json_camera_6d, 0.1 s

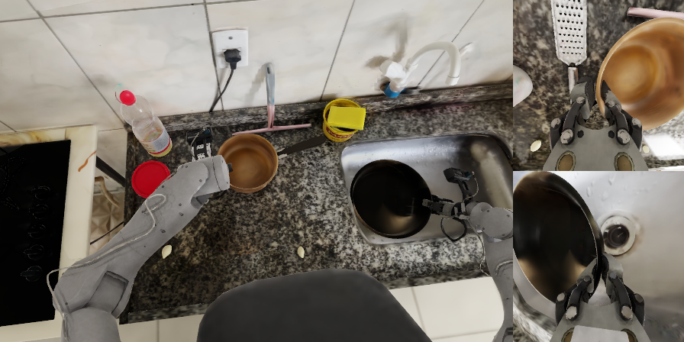R 546 101 998, -33 -14 93, 93 14 35, 6. L -110 -6 914, 1 -8 100, 97 -24 -2, 5. Camera 908, 0 -37 -93
{"right": {"position": [0.546, 0.101, 0.998], "rotation": [0.176, -0.981, -0.085, 0.926, 0.135, 0.353], "gripper": 0.006}, "left": {"position": [-0.110, -0.006, 0.914], "rotation": [-0.242, -0.967, -0.072, 0.970, -0.241, -0.025], "gripper": 0.005}}

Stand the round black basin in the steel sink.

{"right": {"position": [0.543, 0.103, 0.998], "rotation": [0.176, -0.981, -0.082, 0.925, 0.136, 0.354], "gripper": 0.000}, "left": {"position": [-0.110, -0.006, 0.914], "rotation": [-0.242, -0.967, -0.073, 0.970, -0.241, -0.024], "gripper": 0.000}}
